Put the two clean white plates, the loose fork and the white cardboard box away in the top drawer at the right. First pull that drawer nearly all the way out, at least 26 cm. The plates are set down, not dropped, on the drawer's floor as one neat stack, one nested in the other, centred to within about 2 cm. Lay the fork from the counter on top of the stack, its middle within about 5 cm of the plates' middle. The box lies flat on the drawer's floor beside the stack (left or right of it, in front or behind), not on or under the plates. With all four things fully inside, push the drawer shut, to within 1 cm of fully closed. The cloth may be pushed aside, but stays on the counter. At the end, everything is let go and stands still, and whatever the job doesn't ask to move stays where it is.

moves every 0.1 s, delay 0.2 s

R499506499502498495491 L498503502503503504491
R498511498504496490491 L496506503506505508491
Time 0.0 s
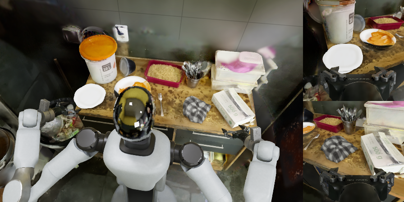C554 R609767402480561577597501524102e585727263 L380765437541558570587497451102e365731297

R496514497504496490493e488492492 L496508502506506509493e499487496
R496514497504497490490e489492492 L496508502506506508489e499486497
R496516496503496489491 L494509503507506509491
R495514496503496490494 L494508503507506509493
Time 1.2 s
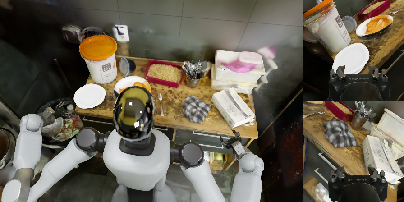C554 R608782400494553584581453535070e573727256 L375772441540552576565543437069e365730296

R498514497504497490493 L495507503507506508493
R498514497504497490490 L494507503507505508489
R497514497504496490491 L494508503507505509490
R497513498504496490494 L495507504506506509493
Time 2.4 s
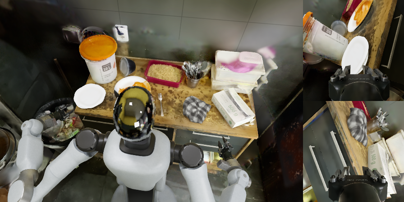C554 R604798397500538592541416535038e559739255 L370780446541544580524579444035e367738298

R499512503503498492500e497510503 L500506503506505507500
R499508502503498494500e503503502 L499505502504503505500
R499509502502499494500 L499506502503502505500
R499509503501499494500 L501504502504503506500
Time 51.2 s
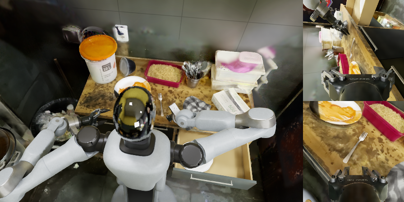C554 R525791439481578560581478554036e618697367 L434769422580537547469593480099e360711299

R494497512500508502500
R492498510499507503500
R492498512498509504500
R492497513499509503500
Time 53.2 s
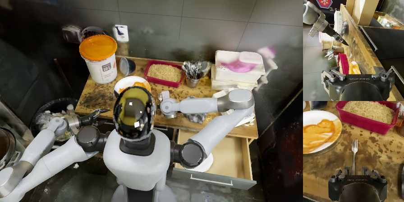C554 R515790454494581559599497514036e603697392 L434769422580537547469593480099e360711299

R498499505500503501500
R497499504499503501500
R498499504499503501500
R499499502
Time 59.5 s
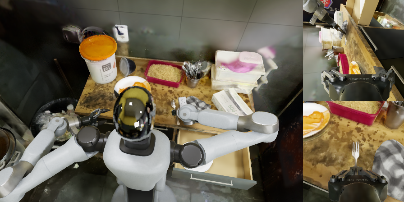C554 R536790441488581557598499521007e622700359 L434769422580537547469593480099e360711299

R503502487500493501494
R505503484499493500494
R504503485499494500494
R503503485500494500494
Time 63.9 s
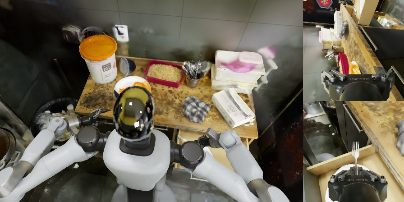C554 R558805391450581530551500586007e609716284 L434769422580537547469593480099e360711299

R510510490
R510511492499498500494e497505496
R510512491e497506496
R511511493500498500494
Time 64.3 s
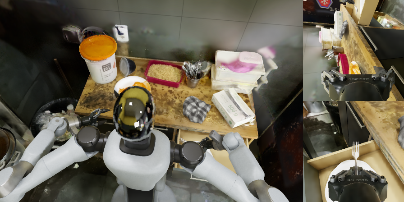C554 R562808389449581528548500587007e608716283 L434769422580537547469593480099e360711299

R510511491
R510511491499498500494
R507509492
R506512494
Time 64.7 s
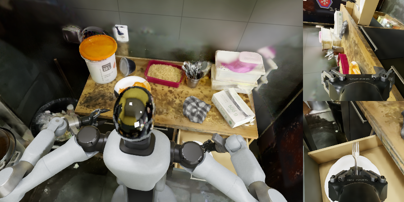C554 R566813386448581527545499589007e608717283 L434769422580537547469593480099e360711299

R503515495
R503517496
R503516496e503504504
R503516496499499500494e503504504
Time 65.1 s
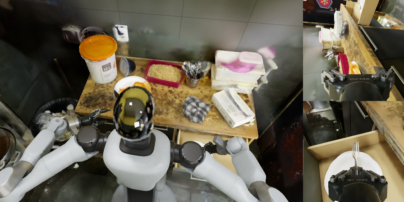C554 R568817385448581527545499589007e608717283 L434769422580537547469593480099e360711299

R503515497
R503512497
R502513498
R501515499
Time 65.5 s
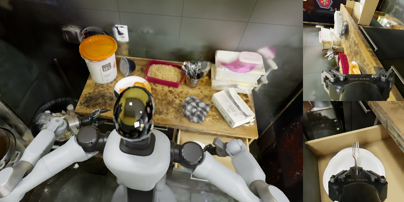C554 R569822384448581526544500590007e610718286 L434769422580537547469593480099e360711299

R501516498
R502516497
R502516498
R501517498
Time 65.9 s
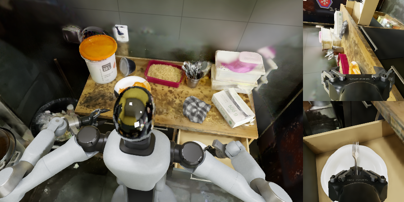C554 R569828384448581526544500590007e612717289 L434769422580537547469593480099e360711299

R501516498
R501510498500499500520
R501504498500500500520
R501501498499500500516
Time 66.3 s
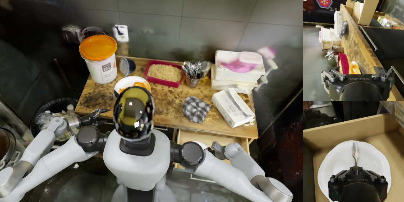C554 R569833384448581526544500590009e614717293 L434769422580537547469593480099e360711299

R501501498499500500505
hold
hold
hold
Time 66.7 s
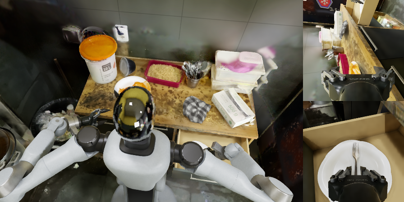C554 R570834384448581526544500590025e614717293 L434769422580537547469593480099e360711299

R502495499
R503489499
R504486501
R503485501
R504485500
R502491500
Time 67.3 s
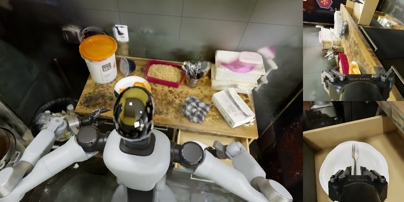C554 R571830384448582525544500590025e613718290 L434769422580537547469593480099e360711299

R503491501
R504488501
R506486502
R506487502
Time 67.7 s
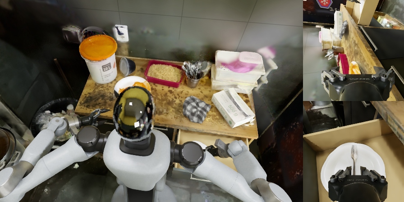C554 R573825384448582525544500590025e611718287 L434769422580537547469593480099e360711299

R505487502
R503491501
R501496500
hold
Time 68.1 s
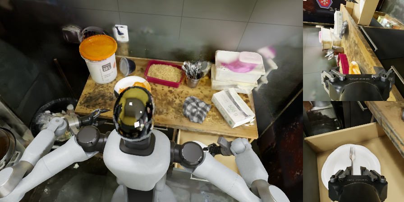C554 R575820385448582525544500590025e610718285 L434769422580537547469593480099e360711299

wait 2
R502496503501500499492
R506491506501500498492
R508489508502500497494
R508489509502500497500
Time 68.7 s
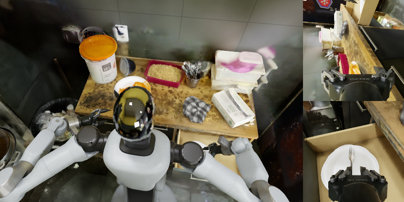C554 R576819385449582526544499590022e609718285 L434769422580537547469593480099e360711299

R508489508502499497500
R508489509502499497500
R508489509502500497500
R505492506
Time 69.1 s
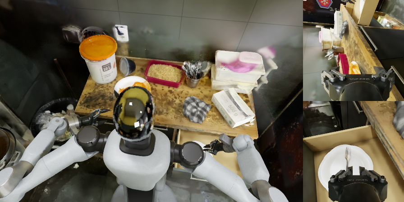C554 R579814389452583527543495590018e609719284 L434769422580537547469593480099e360711299

R505492506502500498491
R507491507502500497491
R508489508502500497494
R508488508502499497500
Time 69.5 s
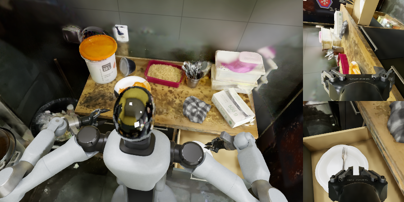C554 R582811391455584529543492590011e609719284 L434769422580537547469593480099e360711299

R508489508502499497500
R508489509502500497500
R508489509502500497500
R506492507501499497500
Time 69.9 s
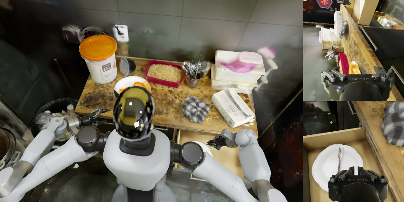C554 R584807393457585531543489590010e608719284 L434769422580537547469593480099e360711299

R506492507501499497490
R506491508502499497490
R508490509502500497500
R508490509501500497500
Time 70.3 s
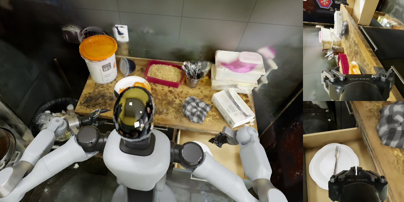C554 R587803396460586532542486590002e609720285 L434769422580537547469593480099e360711299

R508489510502499497500
R509489510502499497500
R509490509502500497500
R507493507
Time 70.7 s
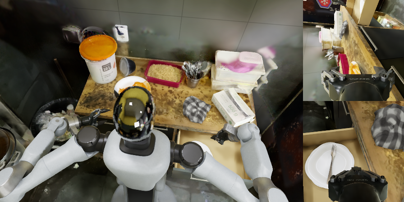C554 R590800399464587533540483590000e610720286 L434769422580537547469593480099e360711299

R506493507501500498500
R508492509501499497500
R510491511501499497500
R510491511501500497500
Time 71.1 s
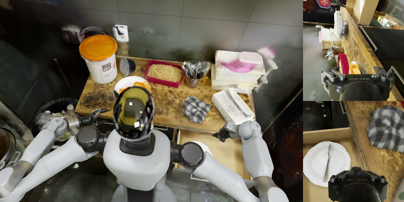C554 R593796402467588535539479590000e611720287 L434769422580537547469593480099e360711299

R510491510501500497500
R509491510501499497500
R510491511501499497500
R507493508
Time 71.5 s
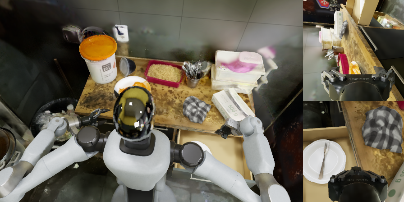C554 R596793406469588535538478590000e612720290 L434769422580537547469593480099e360711299

R507494508501500498500
R508494509500500497500
R510492511500500497500
R510492512501499497500
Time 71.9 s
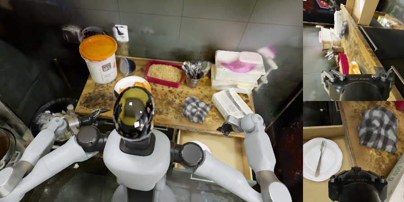C554 R598791409472589536537476590000e614720292 L434769422580537547469593480099e360711299

R510492512501499497500
R509492511501499497500
R510492512501500497500
R507495508e504493507
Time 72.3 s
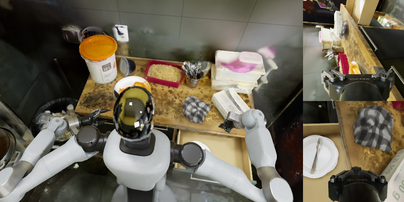C554 R602788413475590536535474590000e616719296 L434769422580537547469593480099e360711299

R507495509500500498500e504493508
R508495510500499497500
R509493512500499497500
R509493512501499497500
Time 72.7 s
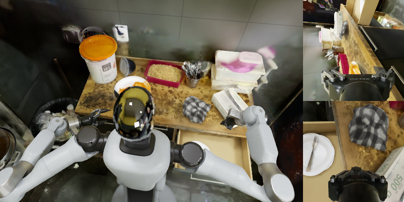C554 R604785417477590536534472590000e618717299 L434769422580537547469593480099e360711299

R509493512501499497500
R509493512501499497500
R509492513501499497500
R506495508
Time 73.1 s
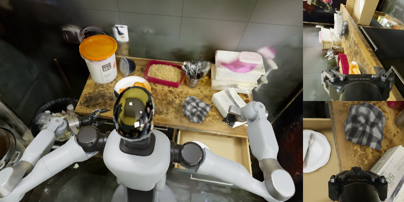C554 R608783421481591536532471590000e619716303 L434769422580537547469593480099e360711299

R505496509
R506496511500499498500
R507494514500499497500
R507494514501499497500
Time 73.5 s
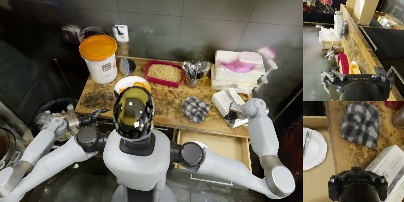C554 R610781425483591536530470590000e621716308 L434769422580537547469593480099e360711299

R508494514501499497500
R508494514501499497500
R507494514501499497500
R506495513500498498500
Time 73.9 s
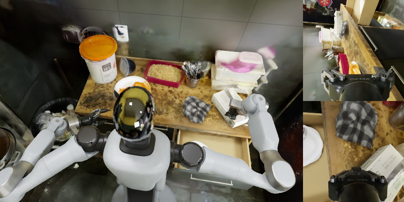C554 R613779430486592537528468591000e623714313 L434769422580537547469593480099e360711299

R506496514500498498500
R507496516501499498500
R506496515501498498500
R506496515501498497500
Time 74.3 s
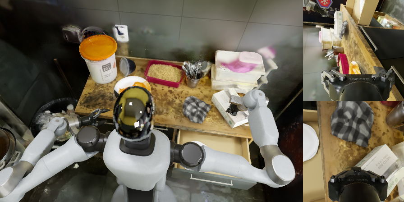C554 R615778434487592537525467591000e624713317 L434769422580537547469593480099e360711299

R506496516500499497500
R505496515500499498500
R505497515501498498500
R505498515501498498500
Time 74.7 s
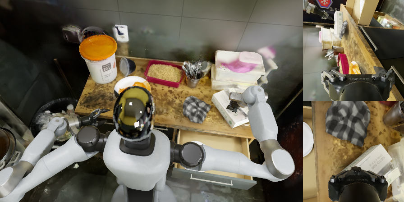C554 R617777440489592537522466592000e625712323 L434769422580537547469593480099e360711299

R505498516500498498500
R505499516500498498500
R505500515500498498500
R504500514500499498500
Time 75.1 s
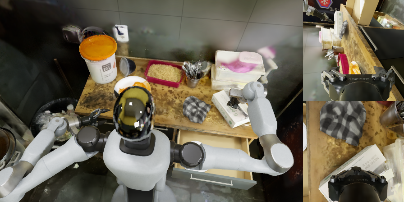C554 R618776446491592537519465592000e625711328 L434769422580537547469593480099e360711299

R504499515500499498500
R503500510
R504500510500498498500
R504500513500498498500
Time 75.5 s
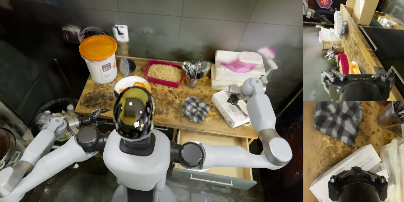C554 R619775451492593537516465592000e626709334 L434769422580537547469593480099e360711299

R503500516500498498500
R504500515501498498500
R504500515501498498500
R504500515500498498500
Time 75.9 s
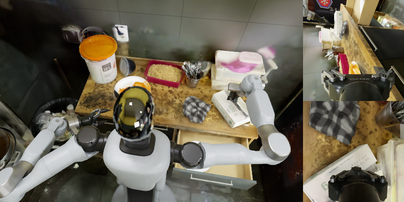C554 R620775457493593537513464592000e625708339 L434769422580537547469593480099e360711299

R504500516
R504500511500499498500
R504501510
R503501513500498498500
